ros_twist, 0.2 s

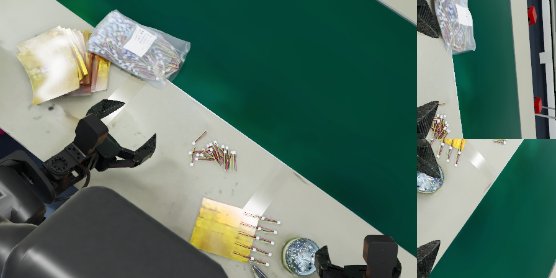R 323 -275 139, 43 28 -86, 59 -81 3, 95. L 287 235 138, 84 -10 -54, -14 -99 -3, 95. Camera 155 -38 1164, 17 12 -98, 60 -80 0

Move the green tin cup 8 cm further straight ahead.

right_twist: {linear: {x: -0.206, y: 0.085, z: -0.118}, angular: {x: -0.29, y: 0.45, z: 0.44}}
right_gripper: {position: 0.095}
left_twist: {linear: {x: 0.000, y: 0.000, z: 0.000}, angular: {x: 0.00, y: 0.00, z: 0.00}}
left_gripper: {position: 0.095}
